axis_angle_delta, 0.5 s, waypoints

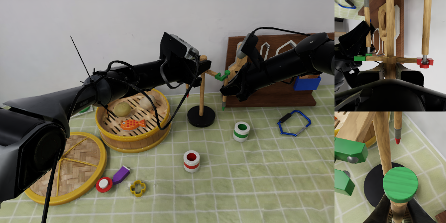R 517 -115 124, 35 67 -66, 88 -47 0, 9. L 536 -53 199, 50 -85 -18, 86 51 0, 19. Camera 18 20 539, 71 4 -70, -1 -100 -7

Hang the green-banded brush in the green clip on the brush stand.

right position: -0.2 0.6 0.9; rotation: 0.67 -0.34 0.66 1.5; gripper: 0.0
left position: 0.0 0.0 0.0; rotation: 0.66 -0.01 0.75 0.1; gripper: 0.6
